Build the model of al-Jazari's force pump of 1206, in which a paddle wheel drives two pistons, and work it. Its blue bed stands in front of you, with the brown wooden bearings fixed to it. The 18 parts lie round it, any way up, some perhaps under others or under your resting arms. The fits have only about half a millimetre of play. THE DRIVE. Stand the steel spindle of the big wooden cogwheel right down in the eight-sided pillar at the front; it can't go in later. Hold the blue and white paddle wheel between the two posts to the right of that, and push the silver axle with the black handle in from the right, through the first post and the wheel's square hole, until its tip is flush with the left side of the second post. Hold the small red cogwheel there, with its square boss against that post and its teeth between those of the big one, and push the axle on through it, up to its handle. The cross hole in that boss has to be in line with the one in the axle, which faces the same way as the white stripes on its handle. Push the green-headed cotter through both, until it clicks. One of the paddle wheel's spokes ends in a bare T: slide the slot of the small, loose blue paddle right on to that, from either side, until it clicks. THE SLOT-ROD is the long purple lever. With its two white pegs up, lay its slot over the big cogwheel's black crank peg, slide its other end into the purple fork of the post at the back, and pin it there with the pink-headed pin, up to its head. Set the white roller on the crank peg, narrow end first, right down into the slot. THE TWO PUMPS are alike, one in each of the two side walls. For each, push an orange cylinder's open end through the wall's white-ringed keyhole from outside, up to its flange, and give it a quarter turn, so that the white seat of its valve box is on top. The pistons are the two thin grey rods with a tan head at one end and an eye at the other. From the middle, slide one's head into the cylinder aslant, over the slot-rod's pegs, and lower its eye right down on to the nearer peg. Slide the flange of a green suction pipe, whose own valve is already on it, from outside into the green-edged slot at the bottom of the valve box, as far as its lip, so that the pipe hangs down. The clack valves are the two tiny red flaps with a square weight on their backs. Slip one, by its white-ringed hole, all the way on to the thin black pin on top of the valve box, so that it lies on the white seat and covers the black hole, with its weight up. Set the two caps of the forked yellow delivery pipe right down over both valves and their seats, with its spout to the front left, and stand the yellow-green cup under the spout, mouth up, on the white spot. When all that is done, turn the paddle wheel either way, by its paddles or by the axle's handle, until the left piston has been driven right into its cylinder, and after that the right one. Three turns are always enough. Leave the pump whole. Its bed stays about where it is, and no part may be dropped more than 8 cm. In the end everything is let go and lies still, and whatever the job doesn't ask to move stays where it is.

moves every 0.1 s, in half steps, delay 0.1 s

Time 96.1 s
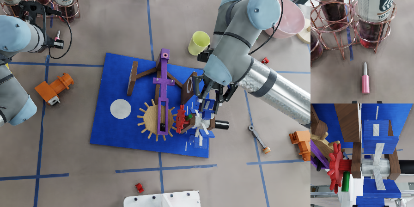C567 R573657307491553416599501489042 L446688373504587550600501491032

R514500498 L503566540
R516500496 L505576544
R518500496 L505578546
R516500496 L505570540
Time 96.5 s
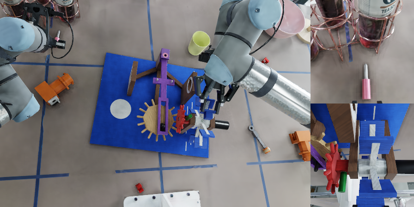C567 R575657307491553416600500490042 L446695377504587550600501491032

R516500496 L503562536
R512500498 L503548528
R506500498 L502538522
R506500498 L502524514
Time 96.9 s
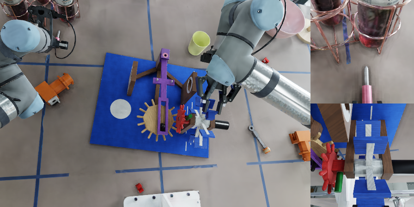C567 R576657307492553416600500490042 L447703381504587550600501491032

R506500498 L502514508
R506500498 L502508504
R504500498 L502504502
R504500498
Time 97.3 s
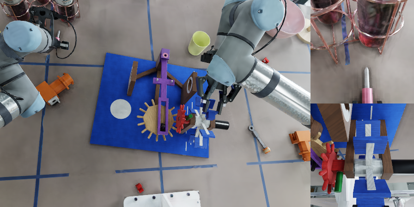C567 R576657307491553416600500490042 L447705382504587550600501491032

R504500498
R504500500
R504500498
R504500498
R504500498
R504500500
R504500500
R504500500
R504500500500500500521 L500498500500498500468
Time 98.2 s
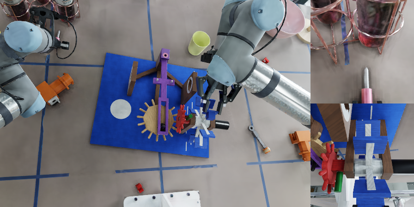C567 R576657307491553416600500490042 L447705382504587550600501491032

R504500500500500500521 L500498500500498500468
R504500500500500500521 L498498500500498500468
R504500500500500500521
R502494510500500500516 L498500500500500500478
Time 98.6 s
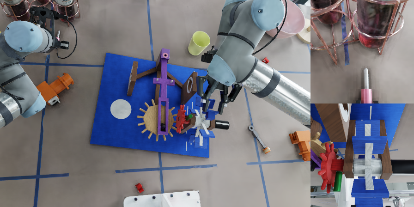C567 R577657307492553416600500490054 L447705383504587550600501491018

R500488520 L498502500500500500485
R501472546 L498490500500500500485
R503460568 L498480500500500500485
R512446588504496494500 L502466496
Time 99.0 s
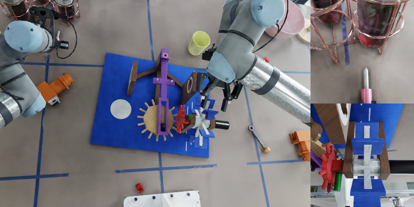C567 R578655310492553416600500490062 L447705382504587550600500491015

R520434602508494490500 L504454496
R546424619518492480500 L522438478
R567414631529492475500 L539426463502502500490
R605426638545494467500 L565400447502510506490
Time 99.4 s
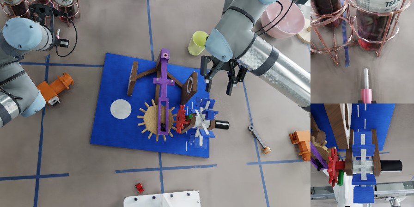C567 R580648321495556417600496492062 L448700381504587550600500492015

R633438641557496463500 L585378436504518510490
R657474635571504463500 L607358446510540524490
R673508630579510464500 L621344460513560534490
R676550618585520470500 L632342489521586554490
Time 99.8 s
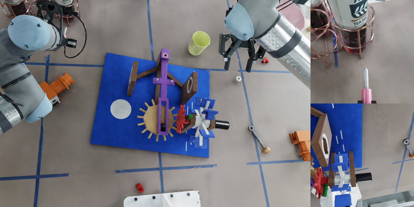C567 R595641338506572431598483492062 L458686375504586551599505484015

R670584609588528478500 L642344513527608571490
R654616597586534488500 L649354537530624587490
R640640589584538496500 L653364551534634597490
R617656574578538504500 L655378559534638607490
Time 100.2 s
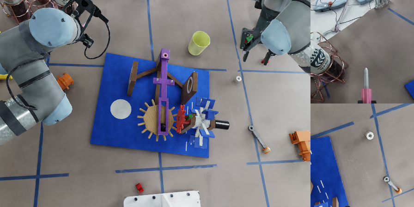C567 R619653353510593463594479473062 L476666376504581559573538444015

R595668564570538509500 L655388561536640613490
R565658543558532511500 L659400557536638619490
R545644531546528513500 L663410551537636625490
R526612519534520511500 L669422541539634631490
